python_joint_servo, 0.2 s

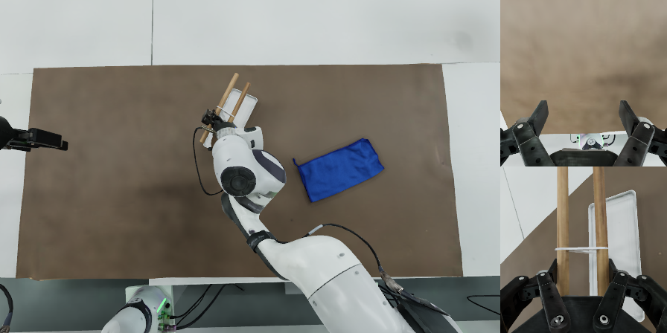R joints 52 33 -19 -91 -16 161 90, 669 87 147, 61 20 -77, -40 -76 -51, 66. L joints -4 1 8 -93 -3 92 8, 553 479 322, -4 -5 -100, 0 -100 5, 89. Camera 448 -3 870, 9 0 -100, -2 -100 -1
right.servo_j([0.915, 0.581, -0.331, -1.597, -0.277, 2.801, 1.570])
right.gripper.move(0.066)
left.servo_j([-0.078, 0.014, 0.133, -1.629, -0.045, 1.611, 0.133])
left.gripper.move(0.089)

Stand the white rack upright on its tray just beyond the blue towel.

right.servo_j([1.037, 0.509, -0.507, -1.732, -0.370, 2.830, 1.779])
right.gripper.move(0.025)
